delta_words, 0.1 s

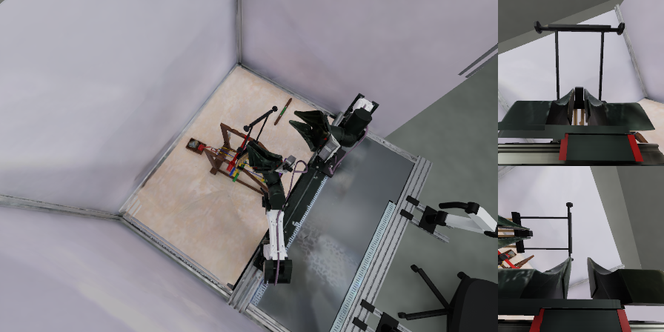R 152 680 351, -96 -27 7, 27 -89 36, 33. L 18 797 307, -34 -61 71, 59 45 67, 18. Camera 1298, 1 96 28, 100 -1 0

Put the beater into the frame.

R left 21 near 5 tipaway 0 open 1 L close 18
